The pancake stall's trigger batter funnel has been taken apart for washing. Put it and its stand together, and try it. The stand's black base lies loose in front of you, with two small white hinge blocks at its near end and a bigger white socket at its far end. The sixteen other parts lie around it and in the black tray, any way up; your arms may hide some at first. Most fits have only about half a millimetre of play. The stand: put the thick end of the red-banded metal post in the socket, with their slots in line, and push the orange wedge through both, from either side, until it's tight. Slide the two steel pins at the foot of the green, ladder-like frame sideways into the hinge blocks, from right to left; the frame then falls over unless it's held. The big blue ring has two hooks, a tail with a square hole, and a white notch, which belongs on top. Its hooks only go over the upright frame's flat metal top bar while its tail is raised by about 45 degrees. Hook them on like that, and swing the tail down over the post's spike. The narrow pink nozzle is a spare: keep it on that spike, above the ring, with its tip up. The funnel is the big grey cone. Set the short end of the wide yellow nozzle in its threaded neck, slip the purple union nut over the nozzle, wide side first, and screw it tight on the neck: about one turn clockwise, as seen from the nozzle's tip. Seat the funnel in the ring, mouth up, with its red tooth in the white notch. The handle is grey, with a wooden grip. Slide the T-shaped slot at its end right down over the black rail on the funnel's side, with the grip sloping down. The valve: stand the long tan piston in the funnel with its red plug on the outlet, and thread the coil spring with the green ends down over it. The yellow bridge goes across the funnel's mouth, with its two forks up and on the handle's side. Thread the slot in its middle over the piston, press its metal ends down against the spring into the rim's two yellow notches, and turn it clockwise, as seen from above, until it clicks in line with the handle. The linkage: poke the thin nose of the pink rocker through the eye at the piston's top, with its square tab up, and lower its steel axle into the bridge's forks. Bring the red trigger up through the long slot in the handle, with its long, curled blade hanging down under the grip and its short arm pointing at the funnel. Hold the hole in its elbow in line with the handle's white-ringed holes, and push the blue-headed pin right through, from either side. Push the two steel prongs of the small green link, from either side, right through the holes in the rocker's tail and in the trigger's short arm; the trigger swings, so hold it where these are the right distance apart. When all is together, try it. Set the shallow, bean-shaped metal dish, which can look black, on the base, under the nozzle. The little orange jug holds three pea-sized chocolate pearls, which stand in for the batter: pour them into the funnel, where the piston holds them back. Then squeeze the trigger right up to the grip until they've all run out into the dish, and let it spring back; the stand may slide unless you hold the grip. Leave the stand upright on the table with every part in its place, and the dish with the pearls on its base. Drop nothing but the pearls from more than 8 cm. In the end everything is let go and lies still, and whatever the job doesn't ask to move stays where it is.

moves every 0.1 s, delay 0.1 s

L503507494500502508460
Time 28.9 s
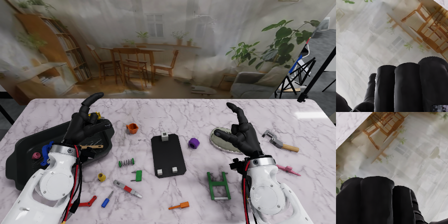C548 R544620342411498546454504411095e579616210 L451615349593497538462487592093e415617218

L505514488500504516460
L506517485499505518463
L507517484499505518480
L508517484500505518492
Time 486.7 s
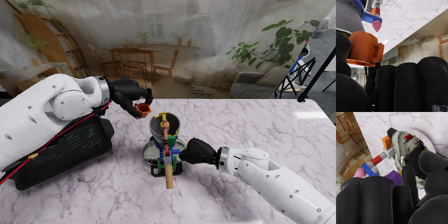C548 R522661339480592533586533460019e598603245 L478613354541589481541500591038e395584267

L504493499509501517490
L505493498509501517490
L506495497508501517490
L506495498508501516490
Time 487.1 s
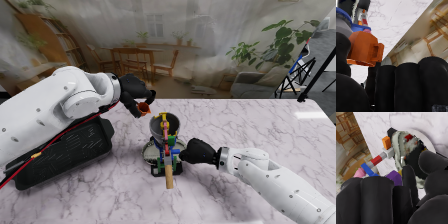C548 R522661339480592533586533460019e598603245 L478611354516598493541500591038e396581270

L506496498508501516490
L506497498508501517490
L507498497508501517490
L507498497508501517490
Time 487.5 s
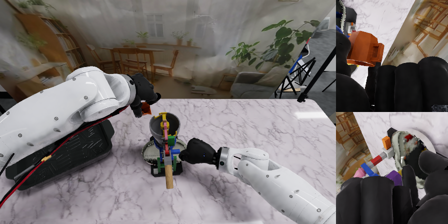C548 R522661339480592533586533460019e598603245 L480610354491600504541500591038e400579275

L506499497508501517490
L506499497508501517490
L506499497507501514490
L507499497506502511490
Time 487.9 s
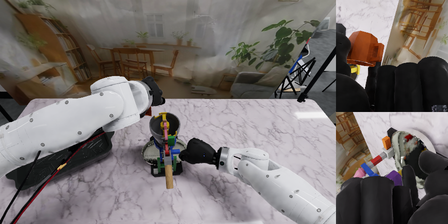C548 R522661339480592533586533460019e598603245 L481610353468594515541499591038e406578280

L505499498505501511490e513503506
L505499498504500511490e514503507
L506501497504500510490
L504500498505501510490
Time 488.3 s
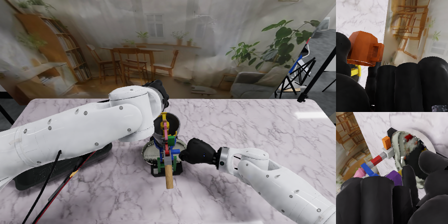C548 R522661339480592533586533460019e598603245 L483610352455586522542499591038e411578283

L504500498505501510490
L504500499505500510490
L504500499504500511490
L504499499504500511490
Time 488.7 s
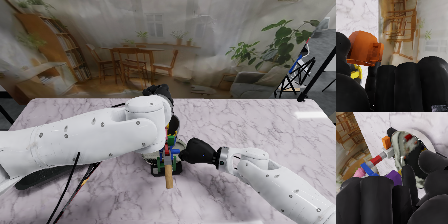C548 R522661339480592533586533460019e598603245 L484610351442577527542499591038e416578285

L504499499505500510490
L504500499505500510490
L504500499505500511490
L505500499505501511490
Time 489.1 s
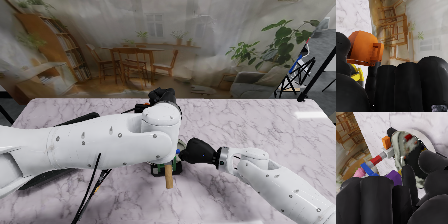C548 R522661339480592533586533460019e598603245 L485610351432565532542499591038e421578287

L504500498505501511490
L504500498505500511490
L504500499505500511490
L504500499505500510490
